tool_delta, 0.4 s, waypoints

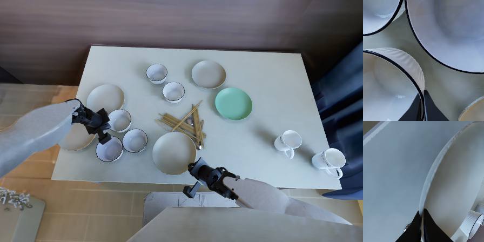R 49 764 121, -49 78 39, -61 -63 48, 3. L -323 767 298, 20 97 11, -82 23 -53, 4. Base. Head 0 67. Camera 841, 1 92 39, 100 -1 0

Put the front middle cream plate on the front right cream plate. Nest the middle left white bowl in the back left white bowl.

R451542468499493509497 L477446479499494482496 B500500500 E500501
